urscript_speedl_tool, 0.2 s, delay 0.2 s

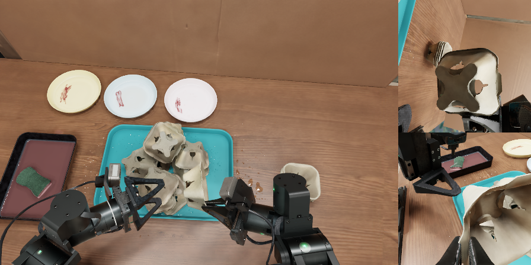R 32 621 151, -88 37 29, 36 15 92, 8. L -78 614 177, 86 22 47, 15 -97 18, 86. Camera 847, 2 88 47, 100 -2 0

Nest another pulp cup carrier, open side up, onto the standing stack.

speedl(in_tool([-0.047, 0.086, -0.034, -0.10, -0.44, -0.11]), a=5) # right
rq_move(255) # right
speedl(in_tool([0.045, -0.014, 0.035, 0.37, 0.28, -0.04]), a=5) # left
rq_move(22) # left
